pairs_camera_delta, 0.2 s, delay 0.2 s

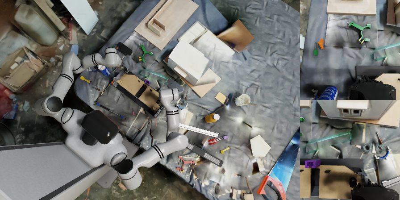R 85 29 1235, -3 16 99, 80 59 -8, 10. L -160 -193 1284, 9 6 99, 80 59 -11, 6. Camera 1321, 0 -17 -98

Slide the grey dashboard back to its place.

R: position x=+7 y=+5 z=+0 rotation rx=-0.7 ry=+1.3 rz=+0.2 grip=-10 | L: position x=-4 y=+4 z=+1 rotation rx=-0.7 ry=-0.7 rz=+0.2 grip=+1
